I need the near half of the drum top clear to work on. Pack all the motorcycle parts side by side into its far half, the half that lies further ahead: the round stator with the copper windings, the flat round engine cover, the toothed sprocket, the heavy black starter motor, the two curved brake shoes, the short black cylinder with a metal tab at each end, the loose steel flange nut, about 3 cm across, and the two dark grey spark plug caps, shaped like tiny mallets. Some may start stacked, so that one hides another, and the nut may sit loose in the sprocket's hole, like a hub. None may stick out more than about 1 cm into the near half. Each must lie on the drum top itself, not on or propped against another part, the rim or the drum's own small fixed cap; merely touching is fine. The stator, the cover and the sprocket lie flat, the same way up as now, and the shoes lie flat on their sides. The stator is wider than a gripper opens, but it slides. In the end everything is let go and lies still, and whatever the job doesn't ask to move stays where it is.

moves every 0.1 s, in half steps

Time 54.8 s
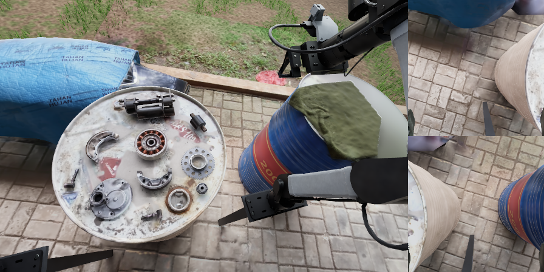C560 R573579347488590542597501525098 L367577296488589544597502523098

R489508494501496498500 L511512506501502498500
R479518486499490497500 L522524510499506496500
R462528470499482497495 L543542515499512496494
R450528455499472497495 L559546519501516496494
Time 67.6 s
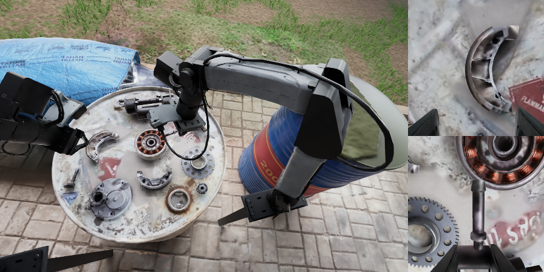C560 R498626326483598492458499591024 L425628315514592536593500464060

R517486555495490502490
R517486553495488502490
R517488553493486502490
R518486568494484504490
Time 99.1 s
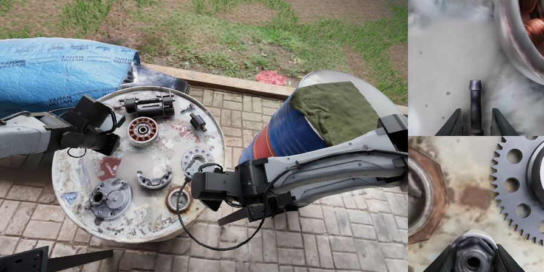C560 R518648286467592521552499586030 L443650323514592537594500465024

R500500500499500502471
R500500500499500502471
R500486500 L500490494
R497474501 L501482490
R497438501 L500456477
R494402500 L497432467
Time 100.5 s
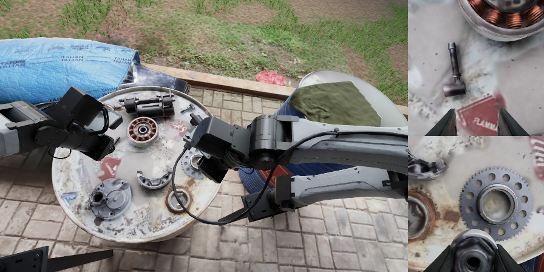C560 R516624300470593520554499584030 L445635313515594530588500453033

R470480578501484504490 L534460482496532501506
R460476577501480509490 L533468480495534502506
R455474579503480510490 L530480475492534506500
R454474581503480510490 L528484476491534507506
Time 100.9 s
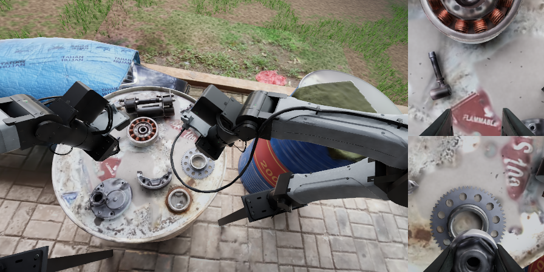C560 R514624313471594518551499586030 L450631311519595525580500440040

R453474583505482510490 L527484478492532506505
R455476584505482510490 L526484480492530506500
R455476584505482510490 L524482479494528504500
R457476586503482510490 L524482481494526504500
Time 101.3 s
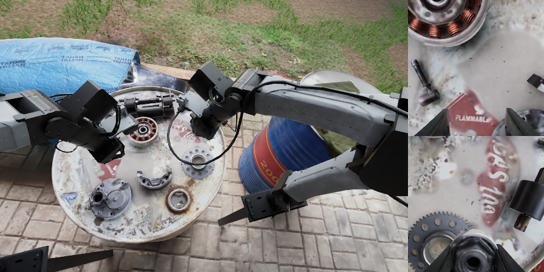C560 R511624327470594517548500588030 L454630308519596520570500429044

R457476586503484510490 L522484480494526504500
R457476585503484510490 L519484481494524504507
R460478583503484510490 L519484483494522504507
R463480580502484507490 L517484483494520504500
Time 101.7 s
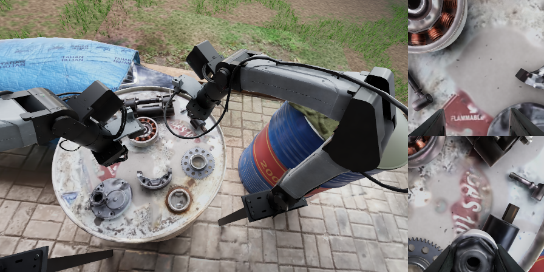C560 R506623342468593516544500590030 L457630306519597516562501422050

R465482581502486507490 L516484485495518502500
R467484580501486504490 L514484486495518502500
R469486576499486504490 L514486486497516503500
R470488578499486504490 L515486488497516503505
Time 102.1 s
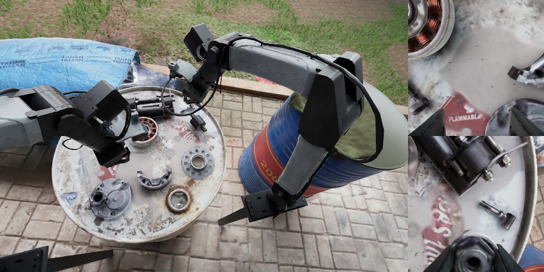C560 R502623357466593516540499591030 L459629305518597513556500417051

R471492577499486504490 L514486486497514503505
R473496569497488503490 L512486489497512503500
R476518555497488503490 L510486491497512503500
R478538545497490503490 L509486493497512501500
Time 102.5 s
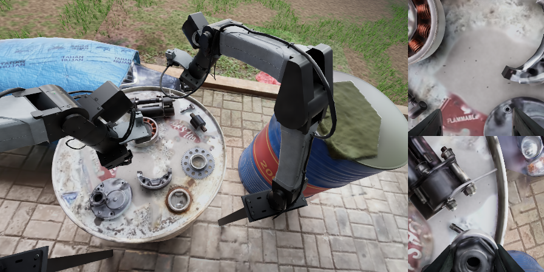C560 R500625370466593515537499593030 L460629304517598511551501414055

R483562524495490502490 L507486492497510501500
R481568517498494506490 L505486493497508501500
R480558510501494509490 L505486493497508501500
R481552506501496509490 L505488493496506501500
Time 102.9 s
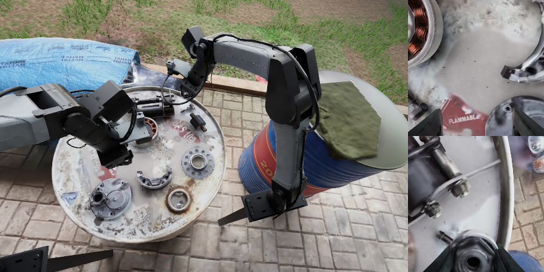C560 R500637371467594512535500594030 L461628304517598511549501413055

R480544508501496509490 L505488493
R482538508502498507490 L505488493
R485534505500498506490 L504490495
R486528504500498506490 L503494497
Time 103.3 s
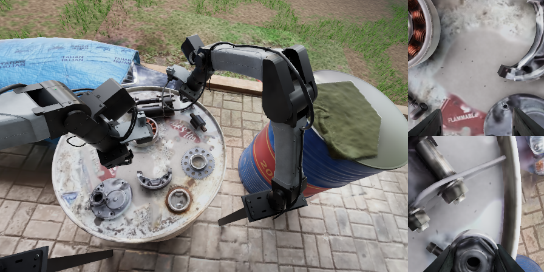C560 R499643372466593513535500594030 L461627304517598509547500412055

R487522502500498506490 L501498498
R489520500
R490520499
R491520497
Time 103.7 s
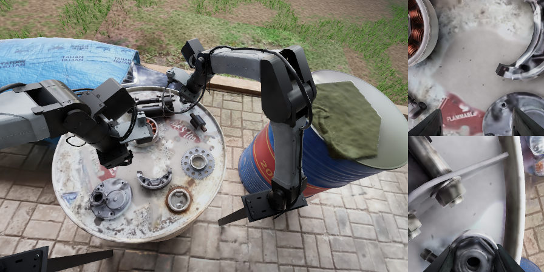C560 R499645372465593514535499594030 L461627303517598508547499412055

R493522495
R493516495
R491510497
R490506499
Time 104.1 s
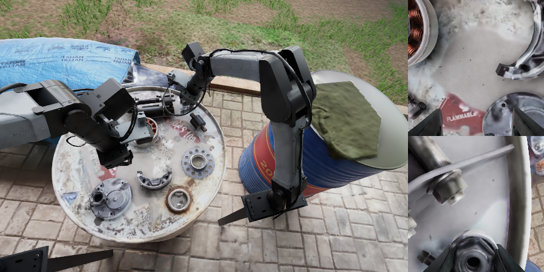C560 R499647372465593514535499594030 L461627303517598508547499412055

R490506499
R491506497
R491506497
R492506497
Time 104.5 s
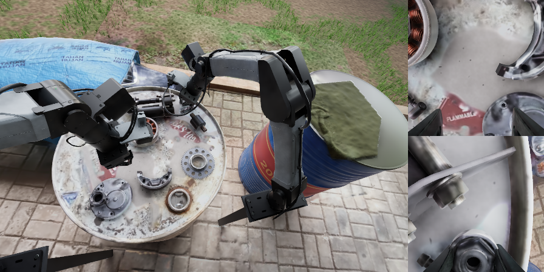C560 R499648372464592513534500594030 L461627303517598508547499412055

R494502498
R496500499
hold
hold
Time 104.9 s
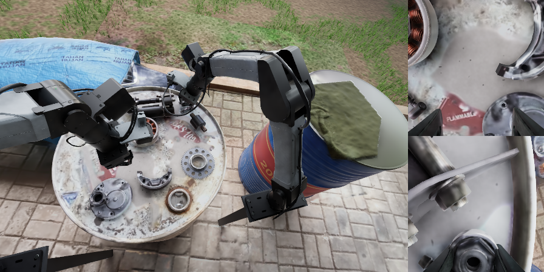C560 R498648372463592513534501594030 L461627303517598508547499412055

hold
R498500499500500500520
R498500499500500500520
R497500501500500500518
hold
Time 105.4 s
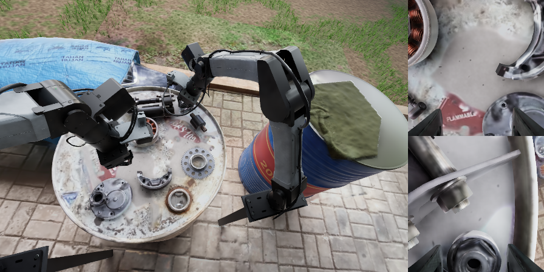C560 R498648372463592512534501594049 L461627303517598508547499412055

hold
hold
R506484500 L510500491502506501500
R511472498 L517502483502508501500
R522446493 L523502476502512501500
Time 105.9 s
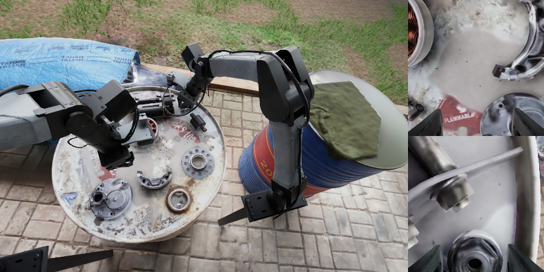C560 R498649371463592511534502594049 L463627302517598508545499411055

R533418491 L524504475502512501500
R532406492 L517504483502508501500
R536390489506504502500 L515506482502508501500
R539388480505506504500 L515506482502508501500
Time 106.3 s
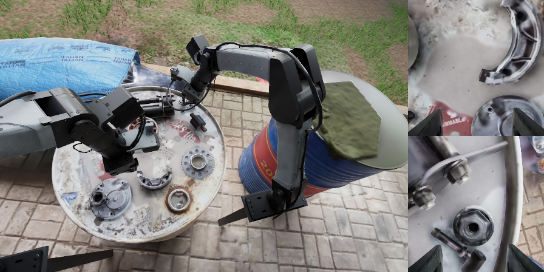C560 R502639370464593512535502594049 L466627298518598507540499409055

R537408475504506501500 L514506484502508501500
R538426452502518501505 L516508480500508500500
R540448429498530499505 L519510477500510500500
R547470410497542497507 L522512474500510500500
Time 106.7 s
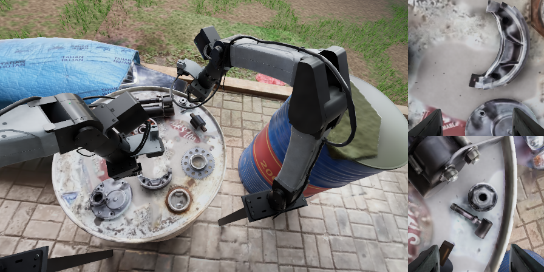C560 R508630363464592514542502591055 L470627296518598507536500407055

R542476413503550499505 L525512471500512500500
R528478444506542500500 L516512480500508500500
R528480457508544503505 L513514481500506500500
R527482465508544503505 L512514483500506500500
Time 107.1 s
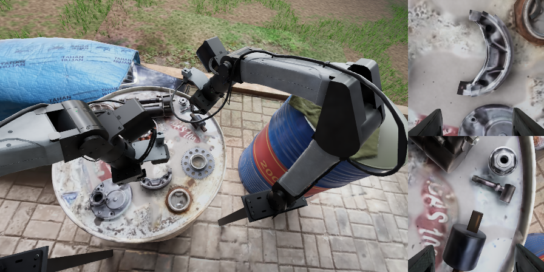C560 R512628352468593519557502582061 L473627293519598507532500405055

R533488456506544500500 L511514481499506502500
R527486459508538503500 L512514479499508502500
R523488470509534503500 L509516482499506502500
R523494478508530501500 L508514484
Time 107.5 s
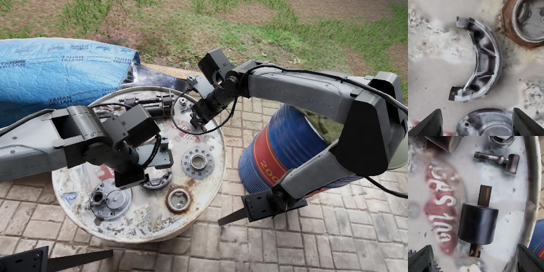C560 R515629344471593524568502573063 L475627290520598506529500404055

R519494483508526501500 L505514487499504502500
R515494486508522501500 L505514487
R515490493508518501500 L501514492
R514490496508516501500 L504514489499504502500
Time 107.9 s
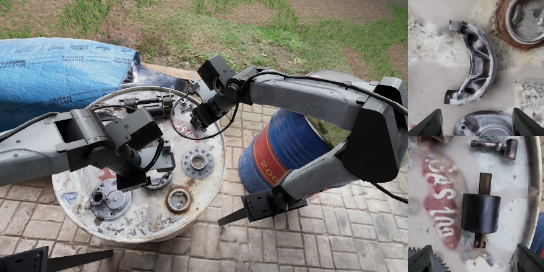C560 R516629341474593526574502568063 L477628289520598506527500404055

R515492499508514501500 L507512487
R517498495508512501500 L510512484499506502500
R517496495508510501500 L507512486
R511492498508508501500 L503510491
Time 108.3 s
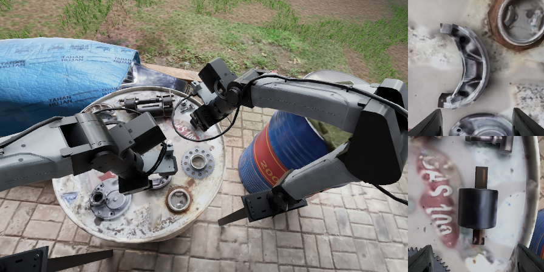C560 R518631341475593527576502565063 L478628287519598505525500403055

R508488501508508501500 L501508496
R506488502508506501500 L501506498
R508488501508506501500 L501506498
R508488501508506501500 L501506498
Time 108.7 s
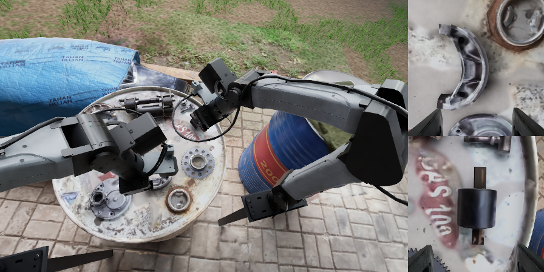C560 R518630341475593528577501564063 L478629287520598505525500403055

R506490500506504500500 L499506497
R504494501 L499506497
L497506497
L496504499
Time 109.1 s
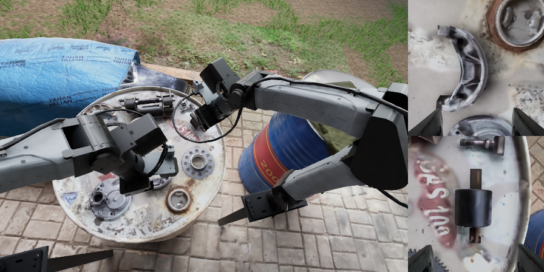C560 R519629341475592531578500563063 L478629287520598505525500403055

L496502499
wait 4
L507512505500502500500
L514524507500504500500
L518550510499508502500
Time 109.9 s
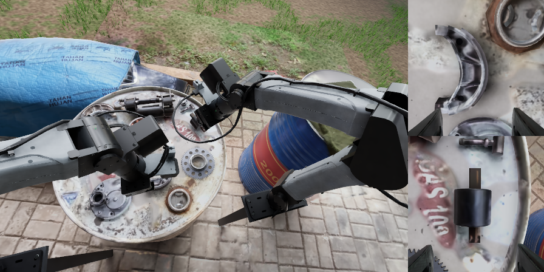C560 R519629341476592531578500563063 L479632287519598504524500403055

L517564512499510502500
L513552511500510500500
L514544509503508499500
L515532512504508495500
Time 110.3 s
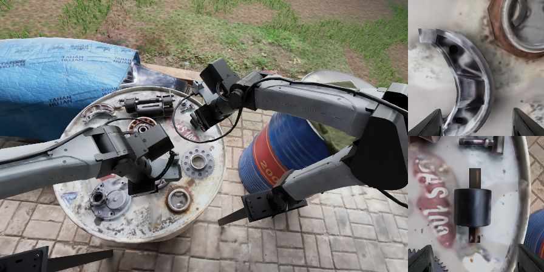C560 R519629341476592531578500563063 L480641288516599502520499402055

L515530512504508495500
L512530508501508496500
L510526508501506498500
L508522507
